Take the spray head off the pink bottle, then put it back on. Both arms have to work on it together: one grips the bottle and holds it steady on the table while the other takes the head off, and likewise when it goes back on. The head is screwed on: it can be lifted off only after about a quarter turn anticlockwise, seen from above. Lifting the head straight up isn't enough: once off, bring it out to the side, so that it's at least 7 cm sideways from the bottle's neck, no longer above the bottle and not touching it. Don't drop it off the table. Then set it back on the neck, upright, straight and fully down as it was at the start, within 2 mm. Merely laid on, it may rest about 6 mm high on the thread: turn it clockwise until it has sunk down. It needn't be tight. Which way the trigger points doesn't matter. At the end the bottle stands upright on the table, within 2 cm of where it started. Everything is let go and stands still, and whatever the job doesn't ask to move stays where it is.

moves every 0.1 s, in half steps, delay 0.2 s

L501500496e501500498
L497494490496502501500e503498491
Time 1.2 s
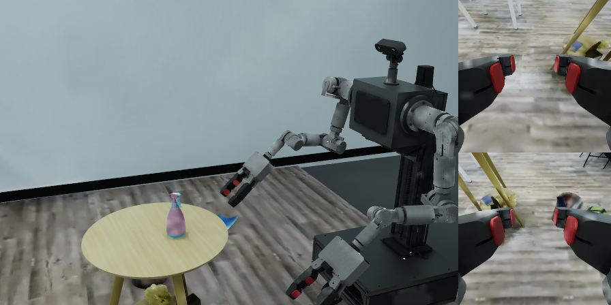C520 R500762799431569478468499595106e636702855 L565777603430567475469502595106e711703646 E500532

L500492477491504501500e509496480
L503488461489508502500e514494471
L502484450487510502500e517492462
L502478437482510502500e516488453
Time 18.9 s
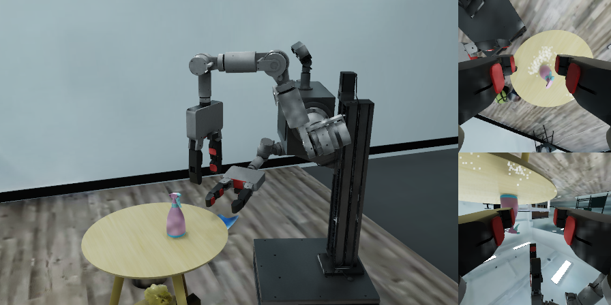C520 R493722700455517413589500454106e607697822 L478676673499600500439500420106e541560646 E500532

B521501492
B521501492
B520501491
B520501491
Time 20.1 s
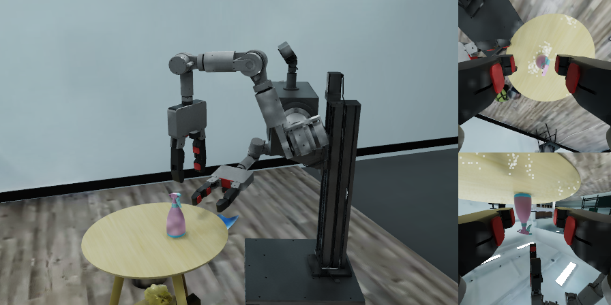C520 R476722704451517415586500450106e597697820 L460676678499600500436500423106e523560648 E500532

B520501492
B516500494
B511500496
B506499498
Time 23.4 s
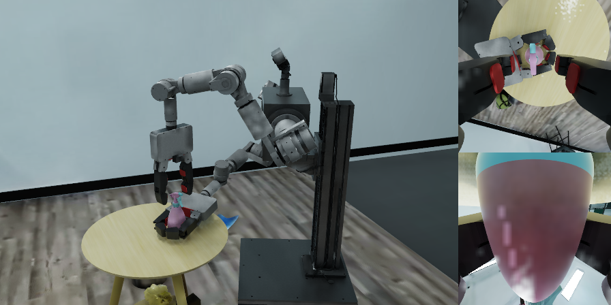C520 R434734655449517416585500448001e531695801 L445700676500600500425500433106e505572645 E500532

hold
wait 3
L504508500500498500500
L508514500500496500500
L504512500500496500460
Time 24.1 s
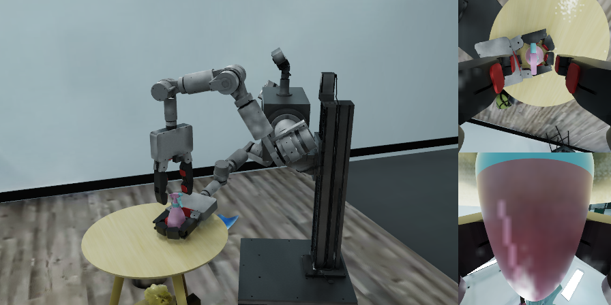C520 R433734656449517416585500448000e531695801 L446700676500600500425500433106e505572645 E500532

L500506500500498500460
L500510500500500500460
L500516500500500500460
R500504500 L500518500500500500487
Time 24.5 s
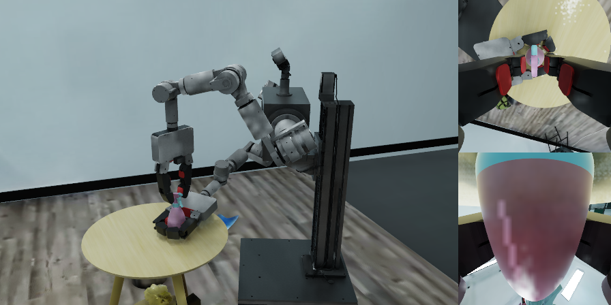C520 R433734656449517416585500448000e531695801 L446701676500600500426500432055e505572645 E500532

R500508500 L500518500500500500482
R500508500 L498510500500462500500
R500508500 L500502500500422500500
R500506500 L500500502500412502500
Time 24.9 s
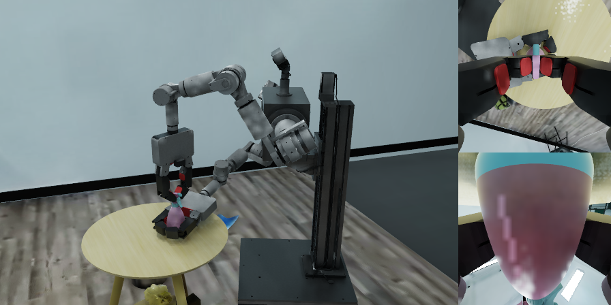C520 R433734656448517416585500448000e531695801 L446704676500600500430500428002e505572646 E500532

R500504500e498516502 L500500502500414500498e515510519
Re498516502 L498500500500414500498e509512516
R500504500 L500504500500412500498
L500498500500412500498
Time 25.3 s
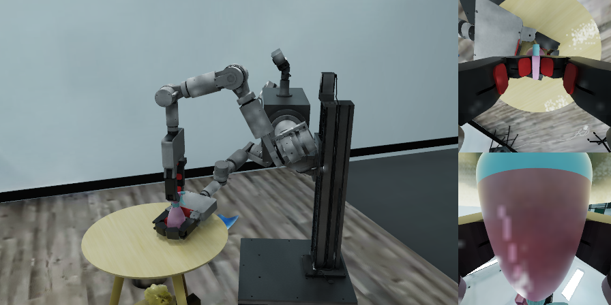C520 R433735655449517416585500448000e531696801 L446705676500600500488500401002e508573652 E500532

L500496500500414500498
L500494500498414500498e509502514
L500494502500412500498e506502506
L500482500500452500498
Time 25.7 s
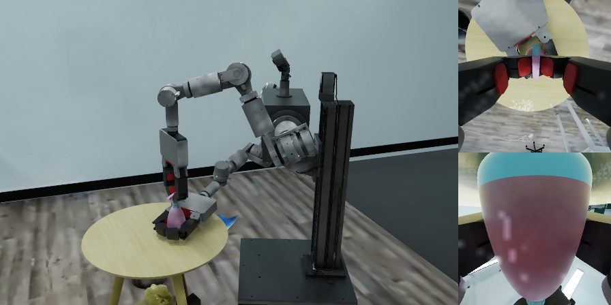C520 R433735655449517416585500448000e531696801 L446705676500600500544500410002e510574658 E500532

L500470500500490500498
L500444500e502486472
L500422500e502486466
L498402498
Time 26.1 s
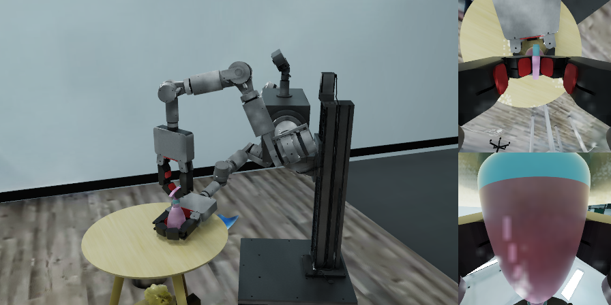C520 R433735656449517416585500448000e531696801 L447699676501600500575500434002e511574658 E500532

L502394498
L502408500
L500422500
L501448490
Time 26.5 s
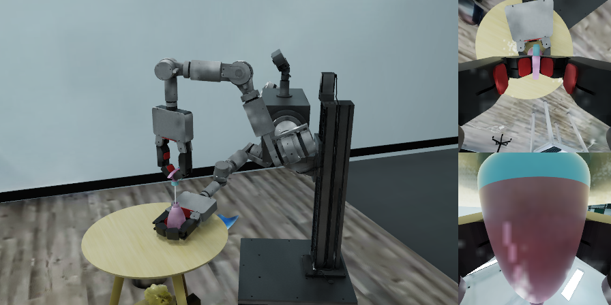C520 R433735656449517416585500448000e531696801 L446678676500600500575500433002e511571653 E500532

L505470480e493498474
L503486454e506484458
L504496426
L505498410
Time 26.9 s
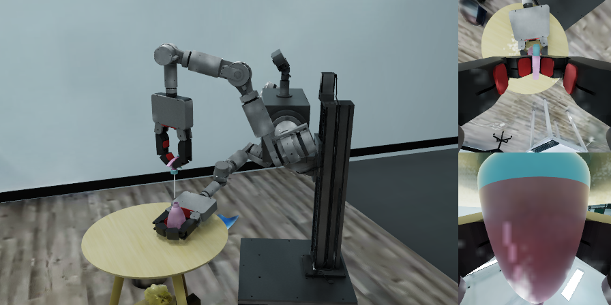C520 R433735656449517416585500448000e531696801 L446667673500600500575500434002e510570650 E500532

L504498402
L505500418
L504498440
L502498466
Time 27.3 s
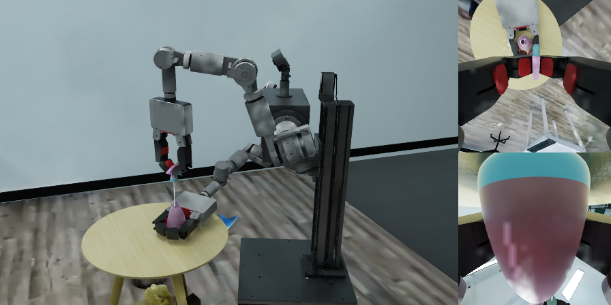C520 R433735656449517416585500448000e531696801 L448668654501600500575499434002e514565639 E500532

L501500484
L500502494
hold
hold
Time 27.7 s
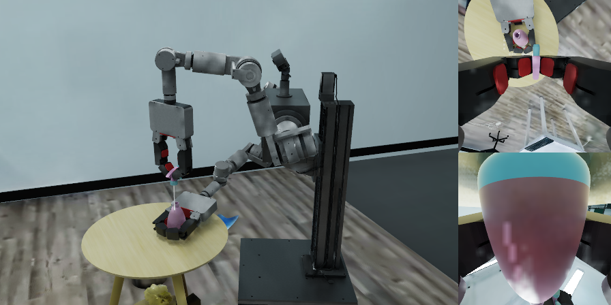C520 R433735655449517416585500448000e531696801 L449667647501600500575500434002e515564635 E500532

hold
L499500516
L498500534
L495502562
L495502584
L495502590
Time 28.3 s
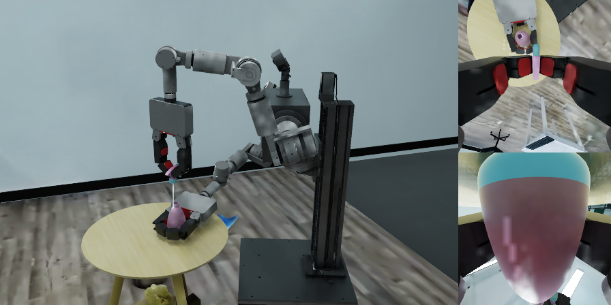C520 R433735655449517416585500448000e530696801 L448667652499600500575500434002e515564638 E500532

L495502588
L498504570
L499506552
L498510530
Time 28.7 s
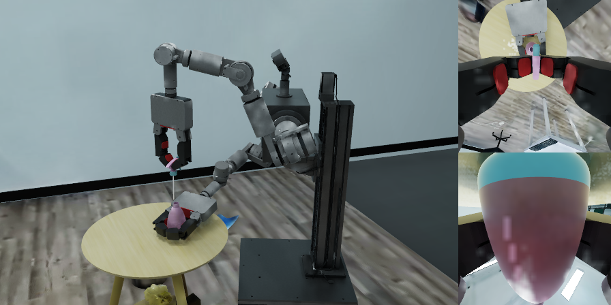C520 R433735655449517416585500448000e530696801 L446667670499600500575501434002e511569647 E500532

L499514514
L500514504
L500514502
L500508500
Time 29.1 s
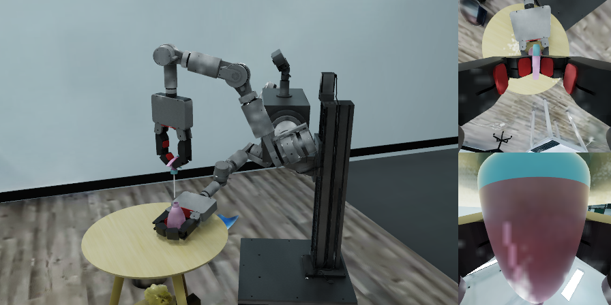C520 R433735656449517416585500448000e531696801 L446669676500600500575500434002e509572651 E500532

Le501496488
Le501496490
hold
hold
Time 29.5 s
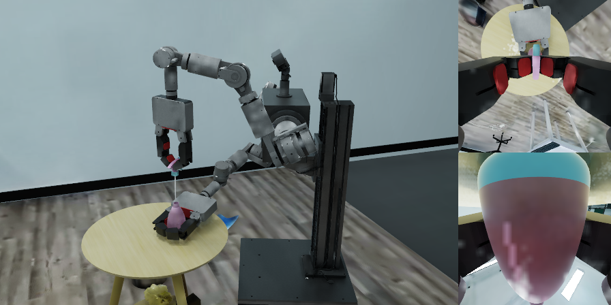C520 R433735656449517416585500448000e531696801 L446670676500600500575500434002e509572651 E500532

hold
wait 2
L504504504
L508508506500500502498
L504520504
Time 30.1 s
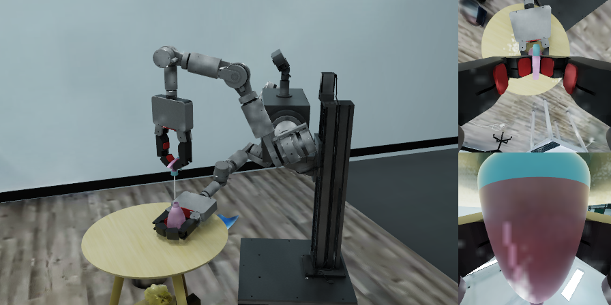C520 R433735656449517416585500448000e531696801 L446670676500600500575500434002e509571650 E500532

L500528500
L498556498
L498580500
L498594500e489504487
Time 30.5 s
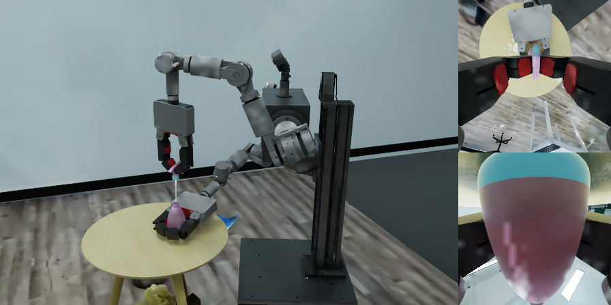C520 R433735656449517416585500448000e531696801 L447676677499600500575501434002e511570650 E500532

L498602498e481510485
L498582498
L498560500
L498542500
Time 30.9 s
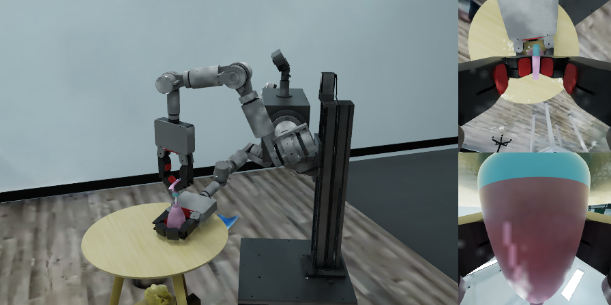C520 R433735656449517416585500448000e531696801 L447695677499600500575501434002e510571649 E500532

L498530500
L500520500500524500498
L500514500500548500498
L500510498498558500498
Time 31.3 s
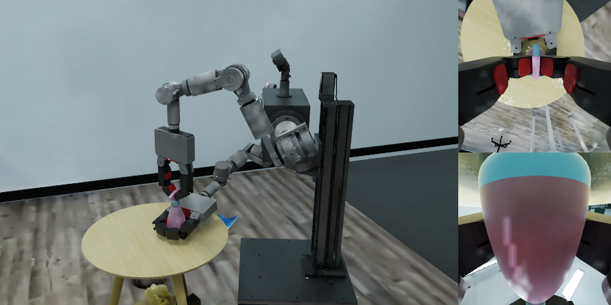C520 R433735656449517416585500448000e531696801 L446703677499600500575501434002e508572649 E500532

L500508498498562500498
L500506498500580500498e478510459
L500502498500596500498e475512455
L500498498500598500498
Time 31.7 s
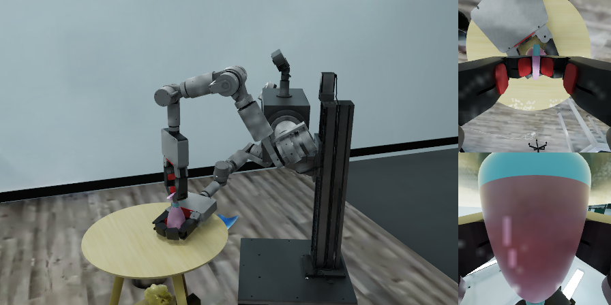C520 R433735656449517416585500448000e531696801 L446705677499600500534500406002e505573643 E500532

L500500496498598500498
L500500496498556500498
L500500498500512498498
hold
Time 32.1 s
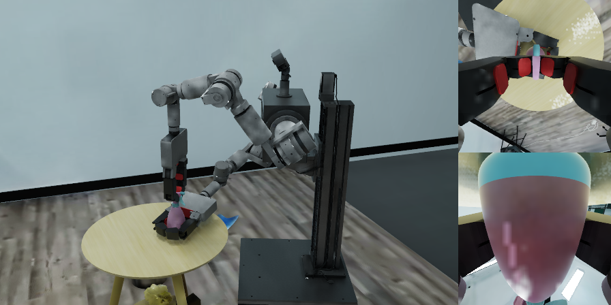C520 R433735656449517416585500448000e531697801 L447705676499600500466499406002e501575636 E500532

hold
hold
hold
L500492500500500500540
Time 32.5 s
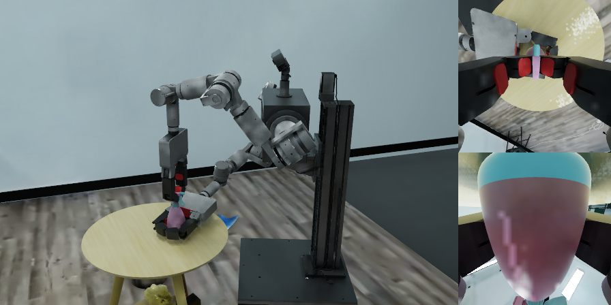C520 R433735656449517416585500448000e531697801 L446705676499600500464499407002e500576635 E500532

L500482500500500500540
R500502500500500500540 L500474500500500500540
R500500500500500500540 L500474500500500500540
R500500500500500500540 L500458500500500500540
R500502500500500500540 L500440500500500500528
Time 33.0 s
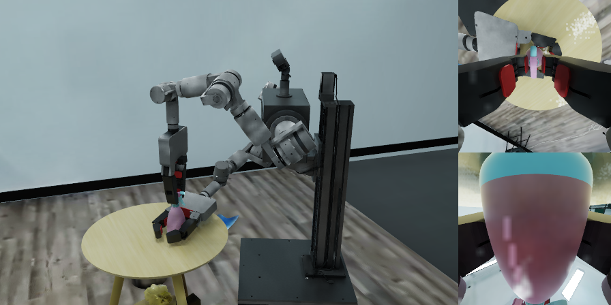C520 R433735656449517416585500448033e531697801 L446702676500600500464499407068e500576635 E500532

R500502500500500500540 L500428500500500500514
R500500500500500500529 L502422500
R507498512500500500514 L502432500
R515496521 L502444500
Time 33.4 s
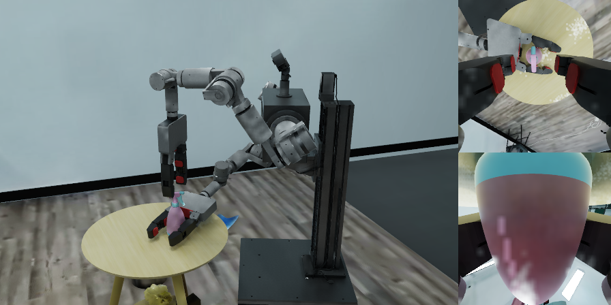C520 R433735656448517416585500448098e531697802 L446688676499600500464500407106e503573636 E500532

R529492550 L502464500
R544486574e412488643 L502476500e504508508
R553484595e397492672 L500488500e505528510
R564508631504502494500e442498676 Le504526508
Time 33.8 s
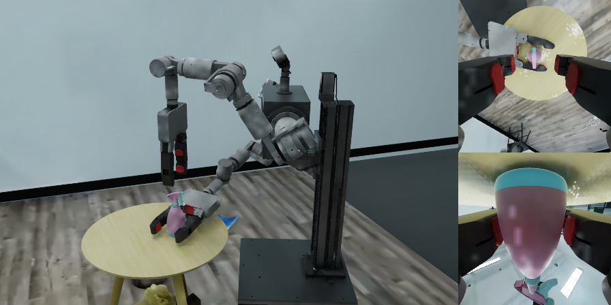C520 R437732662449515415586500448106e531696812 L446678676499600500464500407106e504570637 E500532

R578516638506500494500e495494661
R564496619
R543490586
R529494559
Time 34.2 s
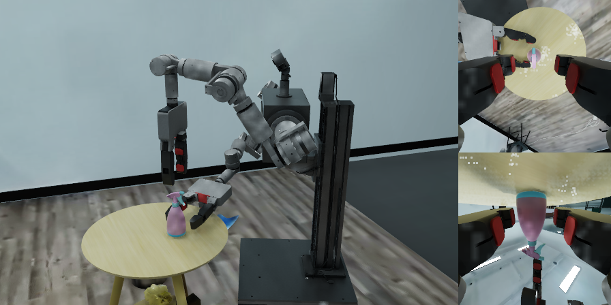C520 R452729684450516415586500449106e522695842 L447677676500600500465500406106e504573638 E500532

R516496533
R507498518
R502498508
hold
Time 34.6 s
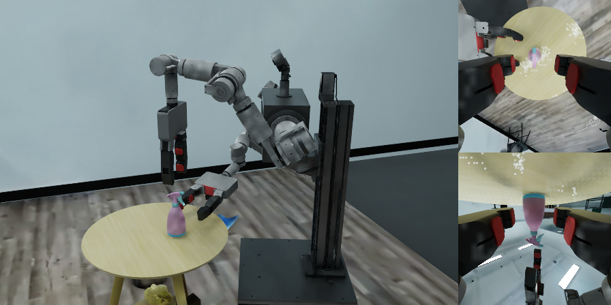C520 R457727695449517416586500448106e527694854 L447677676500600500464500407106e504573639 E500532

hold
hold
hold
hold
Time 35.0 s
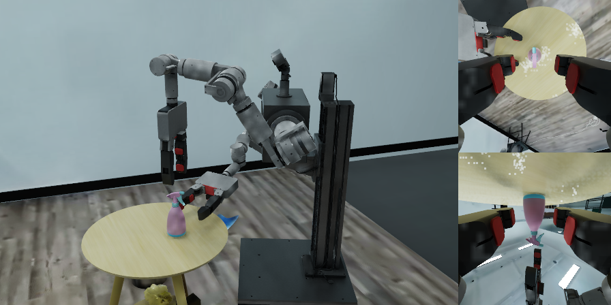C520 R457728696449517416586500448106e527694855 L447677676500600500464500407106e504573639 E500532

hold
hold
hold
hold
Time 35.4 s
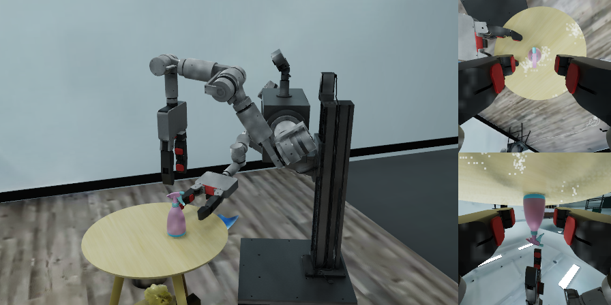C520 R457727696449517416586500448106e527694855 L447677676500600500464500407106e504573639 E500532

hold
hold
hold
hold
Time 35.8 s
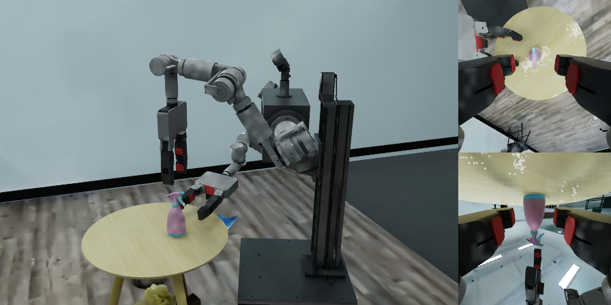C520 R457727696449517416586500448106e527694855 L447677676500600500464500407106e504573639 E500532

done
